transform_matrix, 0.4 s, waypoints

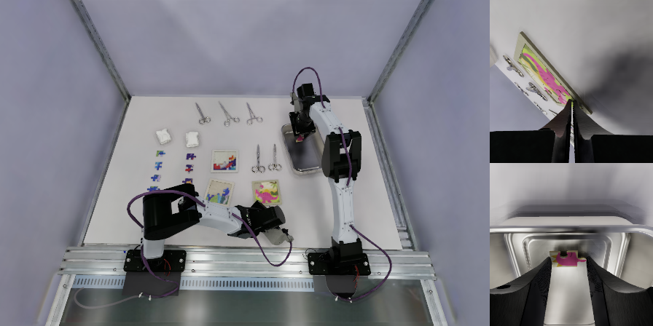R 518 -222 22, 32 5 -94, 22 -98 2, 37. L 205 -48 14, 58 -33 -74, -50 57 -65, 0. Camera -176 0 942, 52 1 -86, 2 -100 0
right matrix: 0.921 0.218 0.323 0.518 0.212 -0.976 0.053 -0.222 0.327 0.020 -0.945 0.022; gripper: 0.037
left matrix: -0.641 -0.499 0.584 0.205 -0.749 0.574 -0.331 -0.048 -0.170 -0.649 -0.742 0.014; gripper: 0.000

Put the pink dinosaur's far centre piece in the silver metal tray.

right matrix: 0.906 0.217 0.364 0.522 0.210 -0.976 0.059 -0.221 0.368 0.023 -0.930 0.041; gripper: 0.051
left matrix: -0.651 -0.508 0.564 0.202 -0.740 0.590 -0.323 -0.045 -0.168 -0.628 -0.760 0.009
